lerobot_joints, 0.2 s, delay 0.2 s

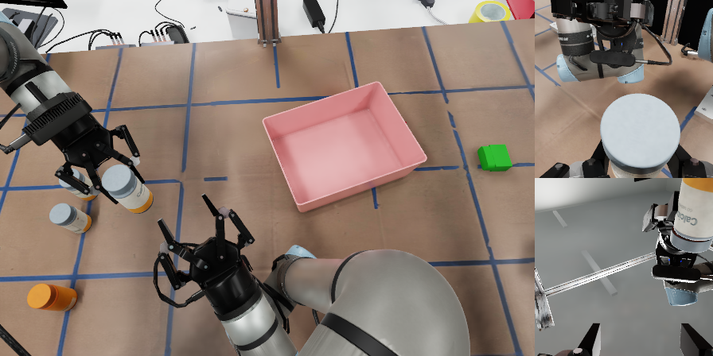R joints 140 -44 114 78 -107 170, 348 129 342, 75 44 49, -51 86 1, 68. L joints -75 -104 -88 -124 70 163, 413 252 272, -58 -50 -64, -66 76 0, 51. Camera 175 -23 820, 41 5 -91, -2 -100 -6
{"right_j1.pos": 140.2, "right_j2.pos": -43.7, "right_j3.pos": 113.9, "right_j4.pos": 78.1, "right_j5.pos": -106.8, "right_j6.pos": 169.5, "right_grip.pos": 77, "left_j1.pos": -75.2, "left_j2.pos": -104.0, "left_j3.pos": -88.4, "left_j4.pos": -124.4, "left_j5.pos": 70.3, "left_j6.pos": 162.7, "left_grip.pos": 58}

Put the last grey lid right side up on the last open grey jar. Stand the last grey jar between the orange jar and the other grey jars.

{"right_j1.pos": 140.5, "right_j2.pos": -44.1, "right_j3.pos": 114.4, "right_j4.pos": 77.8, "right_j5.pos": -106.9, "right_j6.pos": 169.4, "right_grip.pos": 77, "left_j1.pos": -50.9, "left_j2.pos": -97.7, "left_j3.pos": -107.9, "left_j4.pos": -108.6, "left_j5.pos": 69.5, "left_j6.pos": 160.8, "left_grip.pos": 12}
